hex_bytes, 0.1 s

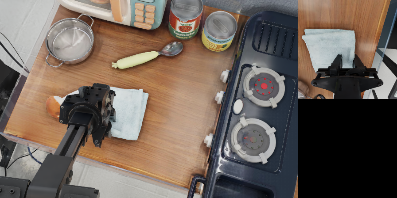R -82 744 213, 0 100 1, -20 1 -98, 27. Camera 771, 0 94 34, 100 0 0

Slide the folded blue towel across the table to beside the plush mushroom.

800800800800800800326
